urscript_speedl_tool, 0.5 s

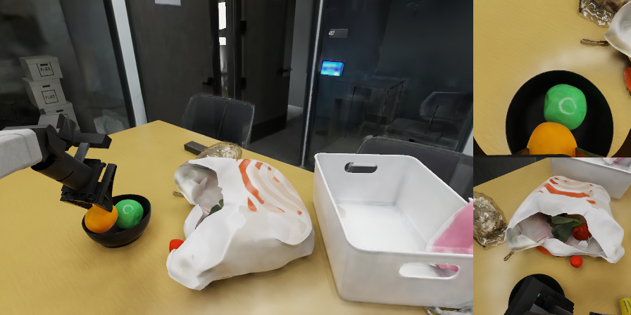R -347 395 507, 13 80 58, 98 -2 -19, 54. Camera 510, -1 46 89, 100 2 0

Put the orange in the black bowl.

speedl(in_tool([-0.018, 0.001, 0.022, 0.00, 0.00, -0.01]), a=5)
rq_move(81)
